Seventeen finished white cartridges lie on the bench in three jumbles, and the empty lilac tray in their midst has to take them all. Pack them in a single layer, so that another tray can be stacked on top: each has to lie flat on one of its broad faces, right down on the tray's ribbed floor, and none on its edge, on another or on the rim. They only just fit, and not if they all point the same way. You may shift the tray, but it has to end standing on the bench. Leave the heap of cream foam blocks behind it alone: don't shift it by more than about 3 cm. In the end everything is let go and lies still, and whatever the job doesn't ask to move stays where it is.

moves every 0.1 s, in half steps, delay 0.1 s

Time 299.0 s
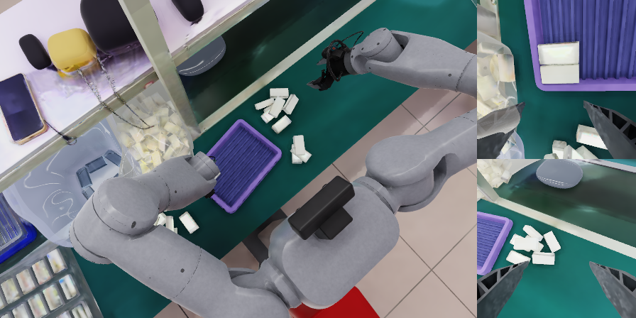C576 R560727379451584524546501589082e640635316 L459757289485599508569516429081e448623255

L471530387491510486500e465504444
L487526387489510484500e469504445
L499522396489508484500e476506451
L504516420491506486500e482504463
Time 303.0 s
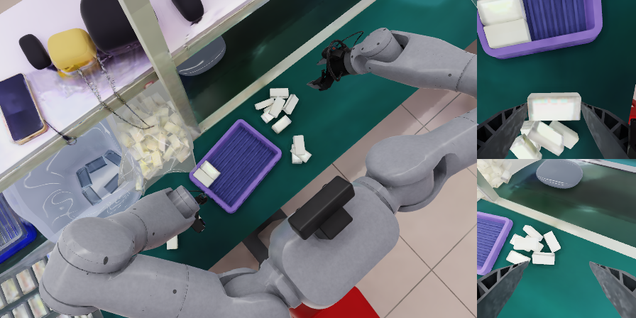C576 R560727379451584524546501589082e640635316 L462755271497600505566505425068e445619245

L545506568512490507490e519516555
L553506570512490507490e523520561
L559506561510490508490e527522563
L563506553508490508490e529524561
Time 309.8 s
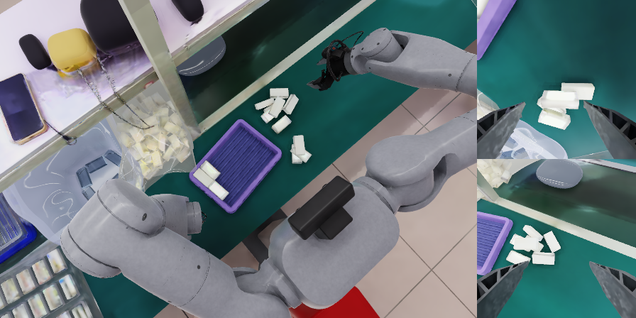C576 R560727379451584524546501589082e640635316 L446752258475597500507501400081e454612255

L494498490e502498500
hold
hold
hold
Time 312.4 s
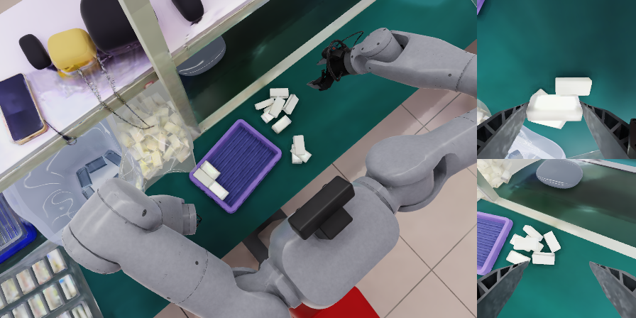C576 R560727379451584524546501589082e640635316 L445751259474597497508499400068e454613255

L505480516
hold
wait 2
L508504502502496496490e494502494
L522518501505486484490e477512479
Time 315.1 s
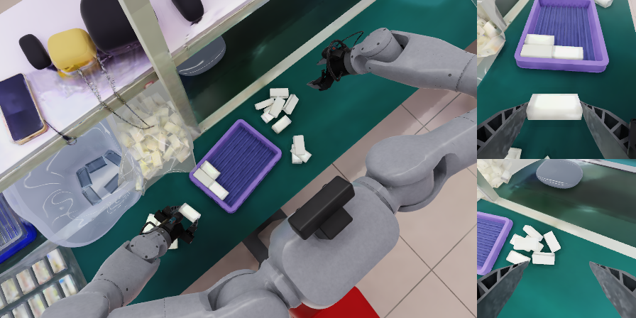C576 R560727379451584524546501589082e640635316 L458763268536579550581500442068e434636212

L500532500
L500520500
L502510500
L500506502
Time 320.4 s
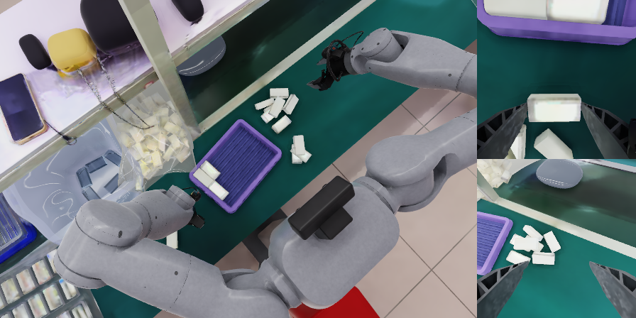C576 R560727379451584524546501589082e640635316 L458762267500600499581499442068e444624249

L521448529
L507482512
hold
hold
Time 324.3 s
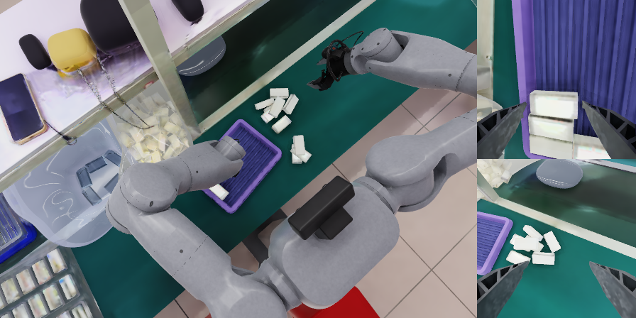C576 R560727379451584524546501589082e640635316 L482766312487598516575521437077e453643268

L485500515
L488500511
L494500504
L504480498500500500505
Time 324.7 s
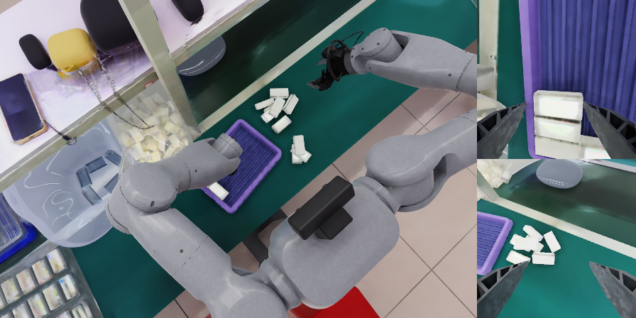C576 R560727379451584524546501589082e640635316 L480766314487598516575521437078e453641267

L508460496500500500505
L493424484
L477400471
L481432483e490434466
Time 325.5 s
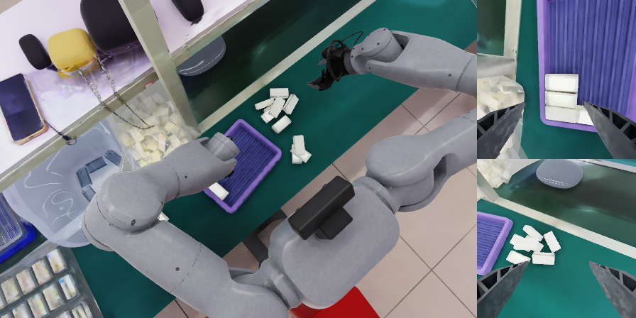C576 R560727379451584524546501589082e640635316 L478750309487598516575520437081e449629260

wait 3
L496500500500496498500e496500496
L478498497502482496500e485502483
L448498494506464494500e470504461
L419498490508446492500e459506444
L401498479509430488500e452508426
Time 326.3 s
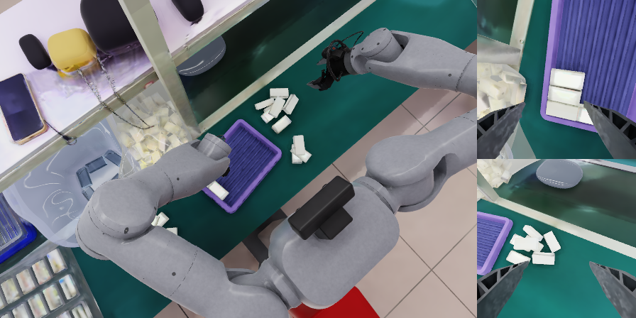C576 R560727379451584524546501589082e640635316 L470750308488598516588518457081e446629254

L384500465509418488500e452512410
L373502446507410488500e453516398
L372506428505404488500e459520390
L377512406503402486500e468524383
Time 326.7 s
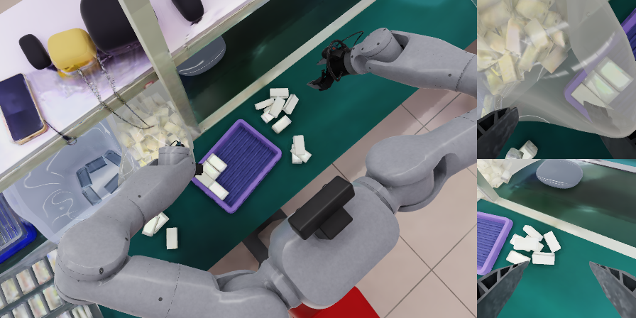C576 R560727379451584524546501589082e640635316 L446750298488598514598509520081e437632235

L393518391501402486500e478526383
L410522378497404486500e489528386
L434524379495412484500e497528396
L457524386493424484500e504526408
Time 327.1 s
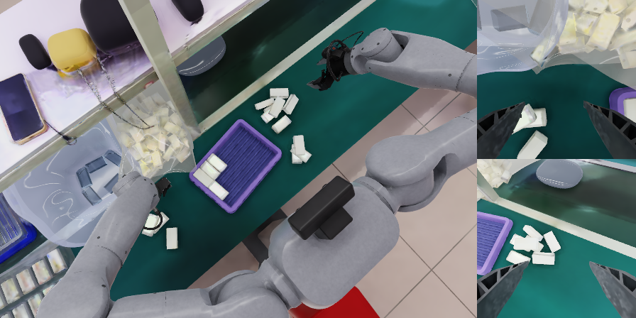C576 R560727379451584524546501589082e640635316 L428755272494600504558500581081e434638212

L473520401493438486500e508522424
L486516425496452490500e509516441
L492510454498472494500e506510466
L495504482498490498500e503506486
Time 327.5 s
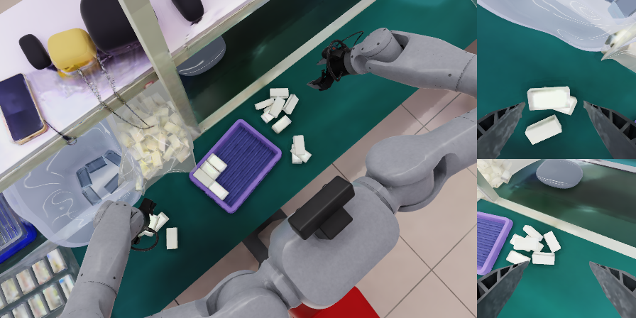C576 R560727379451584524546501589082e640635316 L426758259500600501534499594081e435640202

L496500494
hold
hold
hold
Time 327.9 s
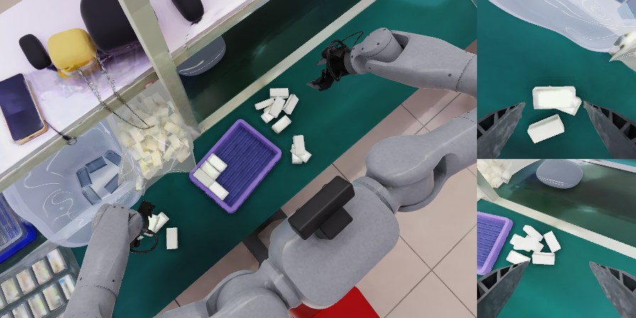C576 R560727379451584524546501589082e640635316 L425758259500600500533500594081e435641201

hold
L498514500
L498524500
L498530500
L496530502
L498520502
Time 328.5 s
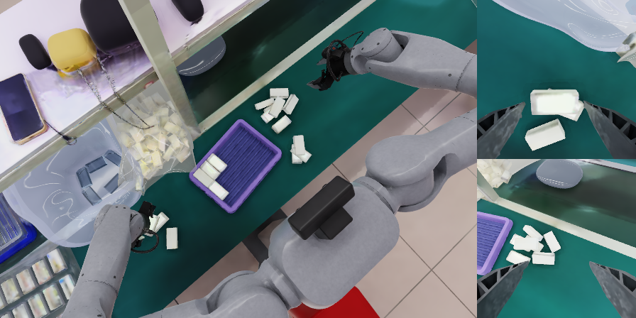C576 R560727379451584524546501589082e640635316 L425763259500600500532500595081e434643204

L500510502
L498508502e500512496
L498504502500500500476e500510494
L500502498500498498476
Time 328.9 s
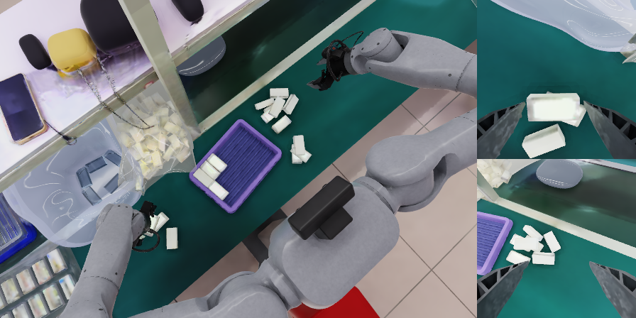C576 R560727379451584524546501589082e640635316 L425765259500600500533500595069e434644205

L500500500500498500487
L498500500500500500490
L500500500500500500490
L500500502502500500490
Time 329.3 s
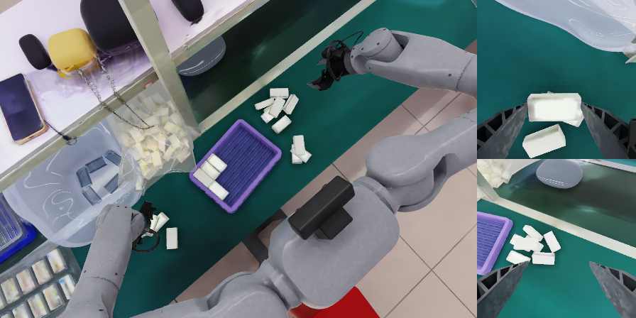C576 R560727379451584524546501589082e640635316 L425765259500600500532500595068e434644204

L500476502
L500450500
L517426517
L533416530
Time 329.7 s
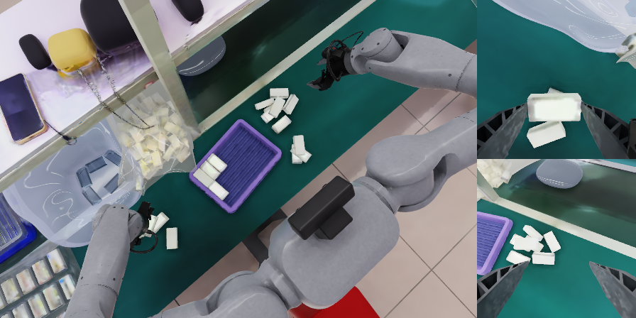C576 R560727379451584524546501589082e640635316 L426757259500600499532501595068e435642200

L523446527
L505482514
hold
hold
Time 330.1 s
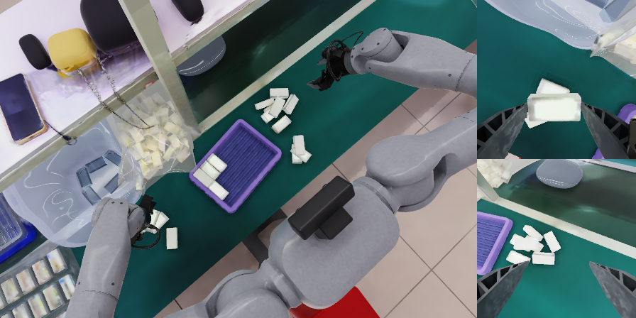C576 R560727379451584524546501589082e640635316 L429750262500600500532500595068e436640199

L502500504498506502490e498498506
L509500518498522506490e493494524
L520500539496544510490e488488551
L537502558495564512490e488486575
L556504573495580512490e488488595
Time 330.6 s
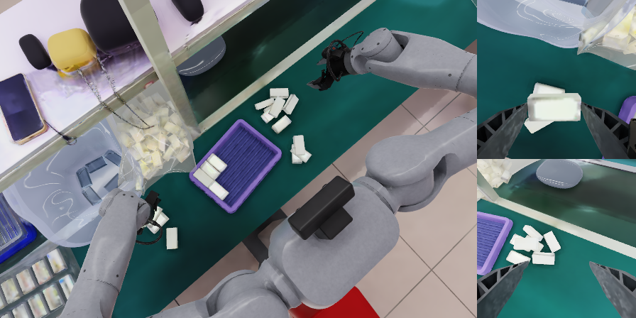C576 R560727379451584524546501589082e640635316 L431750269493600499557505582068e435639208

L578508580493592512490e493490610
L600514579490600510490e502496622
L622518576490606508490e512502628
L635520568492606508490e524508627
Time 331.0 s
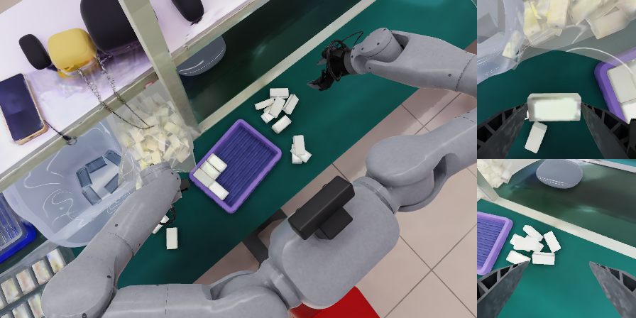C576 R560727379451584524546501589082e640635316 L452753287483598503597517515068e436638233

L645520555492602506490e534514623
L646518539492596506490e541518612
L635516528494584504490e545520598
L621512514496570502490e542518578
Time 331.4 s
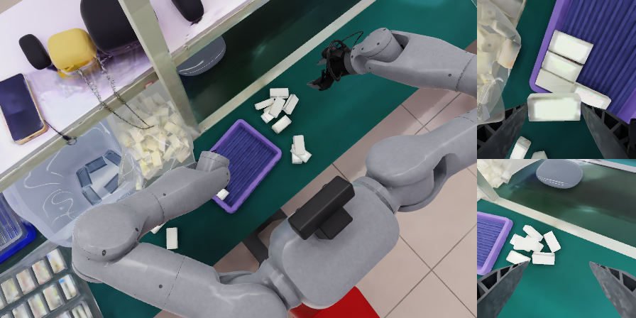C576 R560727379451584524546501589082e640635316 L476756295482598510588521458068e441640251

L592508508498552502490e535514556
L558506501498532500490e522510535
L524502499498512500490e509504514
L506500498
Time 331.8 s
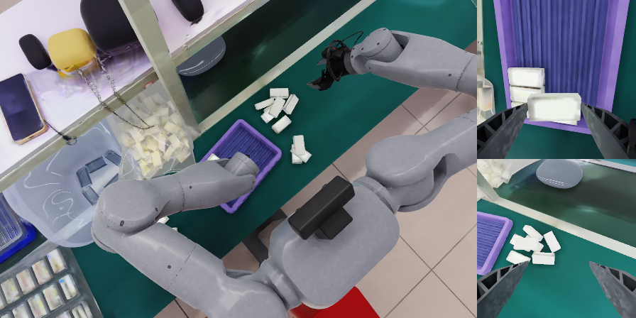C576 R560727379451584524546501589082e640635316 L489757296484598513575521437068e446642260

hold
hold
hold
L506512496502502498490
L508522492506502496490
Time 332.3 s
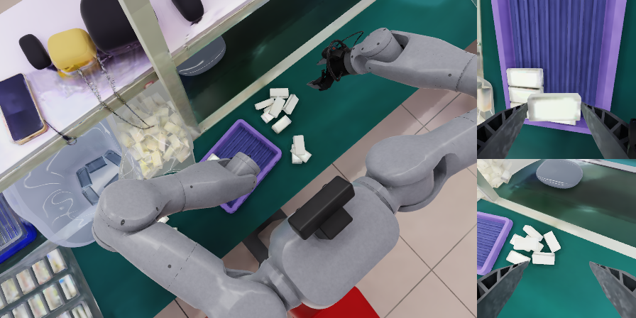C576 R560727379451584524546501589082e640635316 L489757297484598515574521437068e447643260

L504530490
L500530492e513504517
L498532498e517502523
L494526500
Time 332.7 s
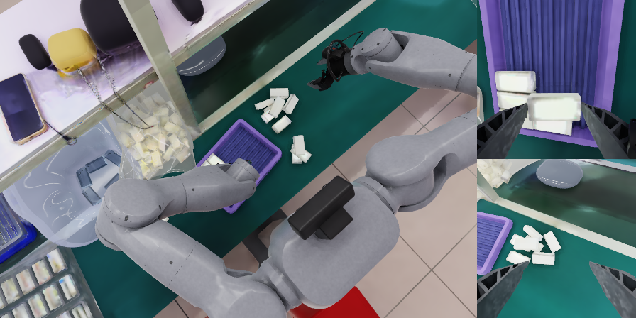C576 R560727379451584524546501589082e640635316 L491763295486598516575521437068e447646261

L490520494
L489516488
L492510490
L494504496
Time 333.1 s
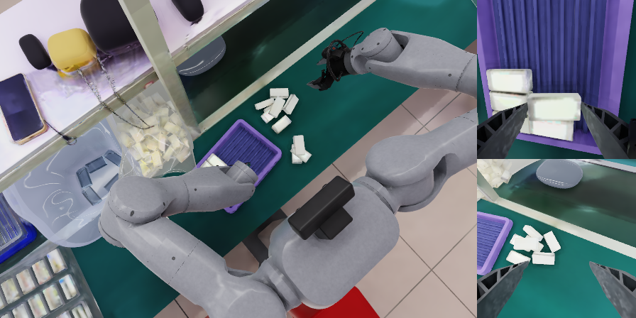C576 R560727379451584524546501589082e640635316 L489766294486598516574521437068e448647262

L496502500500500500514
L496502500500500500509
L496500500500498500505
L496500500
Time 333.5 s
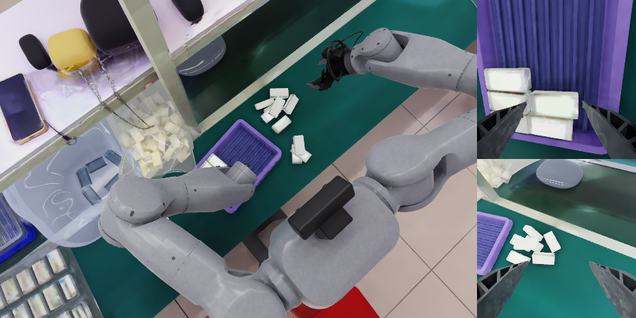C576 R560727379451584524546501589082e640635316 L489766294486598516574521437077e448647262

hold
hold
L498500502
L498500504
L492500510
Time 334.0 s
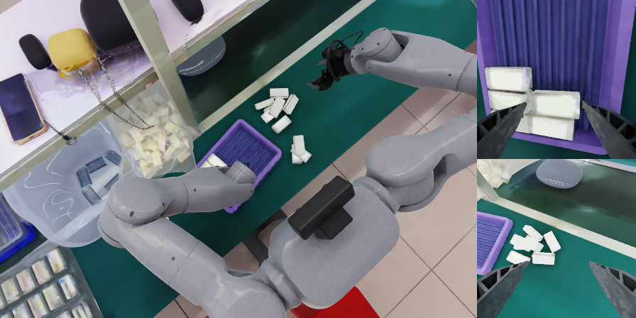C576 R560727379451584524546501589082e640635316 L489766294486598516575521437077e448647262

L487500515
L488498511
L494498504e504492506
L504480496500502502505e504480504
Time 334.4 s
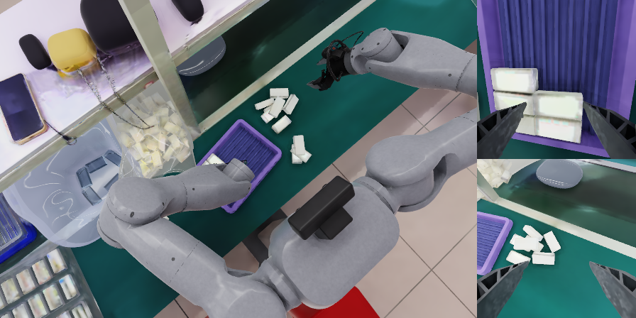C576 R560727379451584524546501589082e640635316 L487766296486598516575521437077e448645262

L510460492500502502505
L495426482
L473402477
L477434487
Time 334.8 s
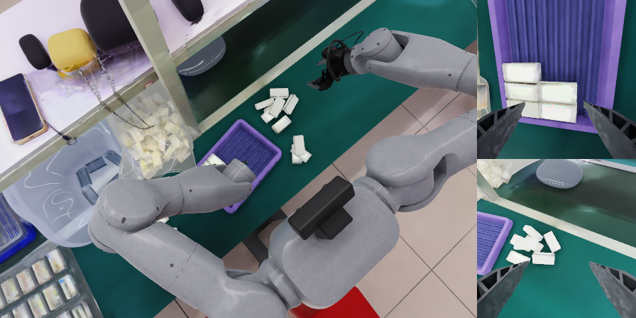C576 R560727379451584524546501589082e640635316 L485753292485598515574521436081e446638259

L494476500e502472490
L504498498e506490506
hold
hold
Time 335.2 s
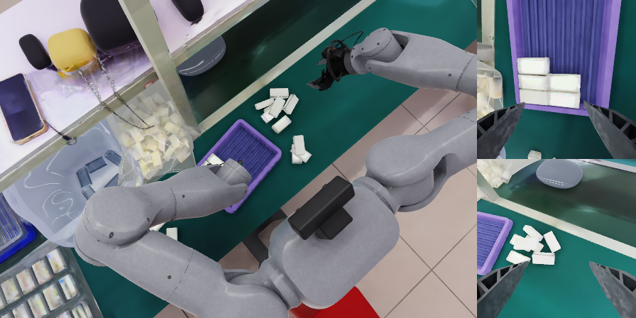C576 R560727379451584524546501589082e640635316 L484751292485598516575522437081e445632255

L504498498
hold
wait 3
L490502500498492498500e496500492
L462506498498474496500e483504473
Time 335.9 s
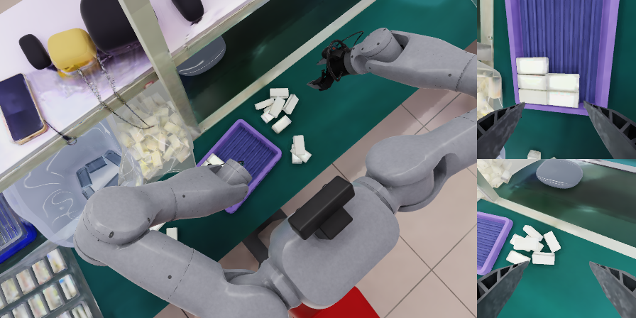C576 R560727379451584524546501589082e640635316 L484751291486598515575520438081e444632253

L422510494500450494500e467508445
L389518481500426490500e458514420
L366524464497410488500e455520402
L357528447497400488500e461524388
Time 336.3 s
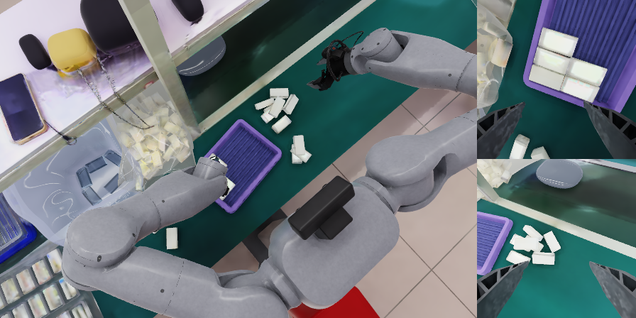C576 R560727379451584524546501589082e640635316 L465753288488599507597513480081e438634240

L358532427499396486500e468528379
L366534410501398486500e480528377
L383534401499404488500e490528384
L405530406500416490500e499526402
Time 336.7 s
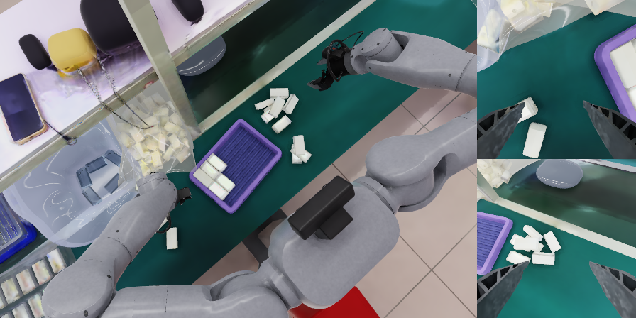C576 R560727379451584524546501589082e640635316 L440759272497600501587503550081e434639219

L430526421500436492500e504520424
L457518446500462496500e504512452
L481510475500484500500e503506480
L496504490
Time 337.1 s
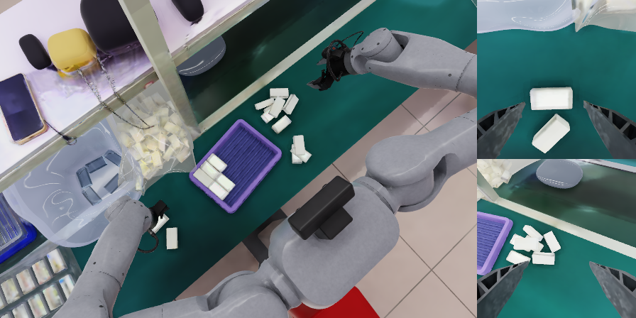C576 R560727379451584524546501589082e640635316 L430763261500600500568500573081e434642207

L498502494
L498502494
L498502496
L498502496
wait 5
L498512500
L498524500
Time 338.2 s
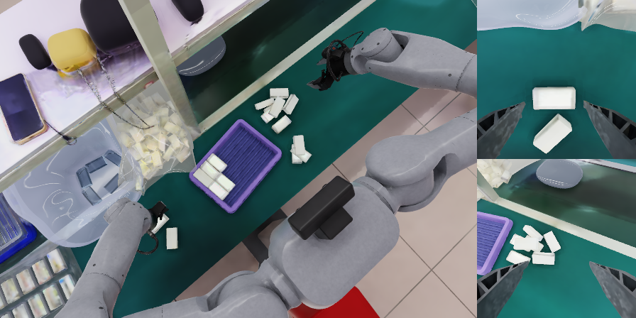C576 R560727379451584524546501589082e640635316 L430764260500600500567500574081e434642207

L500528502
L500528504
L500520506
L502510504
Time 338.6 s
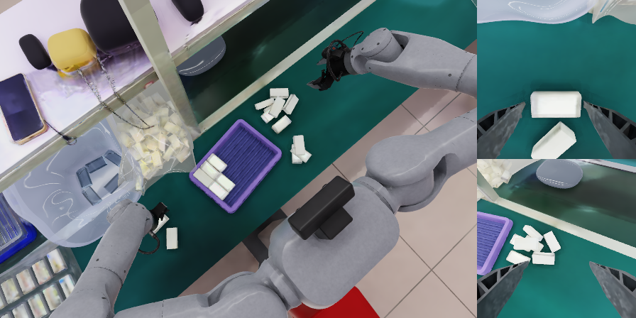C576 R560727379451584524546501589082e640635316 L430769260500600500567500574081e433644210

L502506506
L500504506500502500476
L500500506500502500476
L500498506502502500487
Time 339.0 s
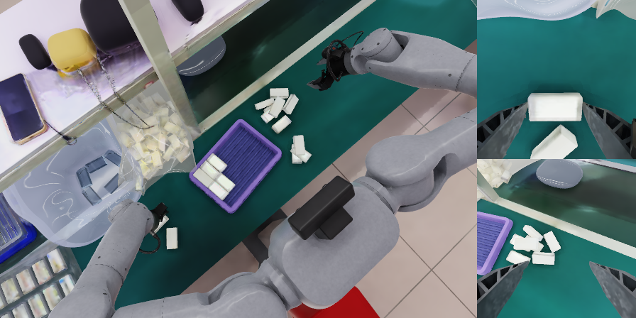C576 R560727379451584524546501589082e640635316 L430770260500600500567501574068e433645211

L502498504502500500490
L502498504500500498490
L502498504500500498490
L498474504
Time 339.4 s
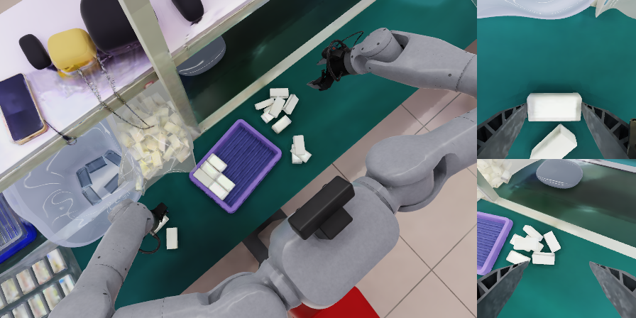C576 R560727379451584524546501589082e640635316 L430769260500600500568500574068e433644209

L500450502
L517428515
L533416528
L525446525
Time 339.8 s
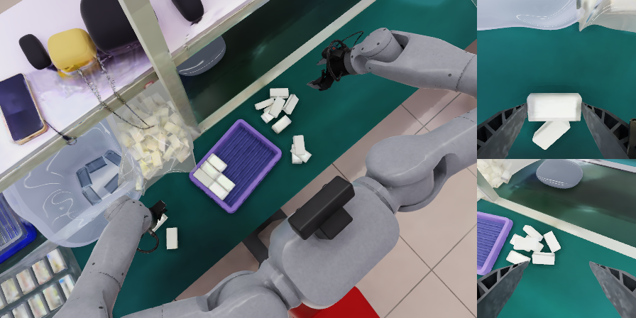C576 R560727379451584524546501589082e640635316 L433758262500600499567501574068e434641207

L509482514
hold
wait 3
L500500504500506502490e500498504
L499498522500518504490e497496524
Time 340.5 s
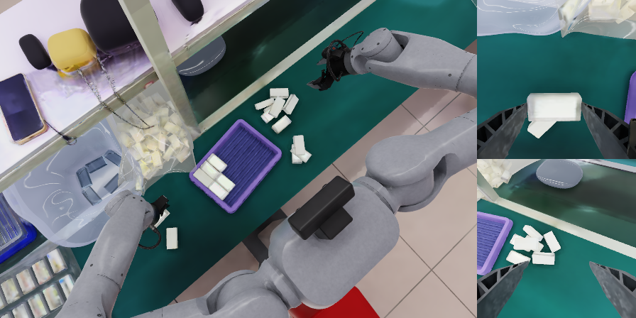C576 R560727379451584524546501589082e640635316 L433755264499600500568500573068e434638208

L504496550500536508490e495492554
L508494578499550512490e494488582
L523494599499564514490e499490606
L544496616499574514490e508494622
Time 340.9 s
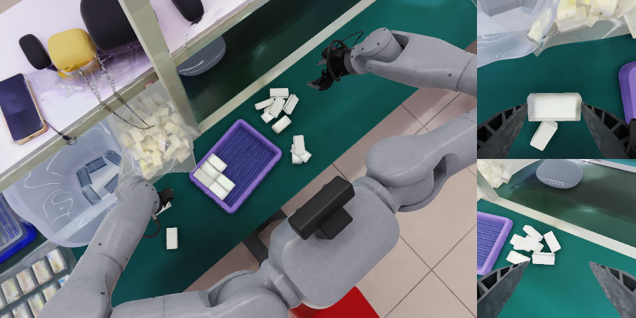C576 R560727379451584524546501589082e640635316 L436754281490600502592508539068e435637224

L572500623497580512490e520500631
L596506626497584512490e533506637
L618508619496584510490e547512636
L637510608494580508490e558518627
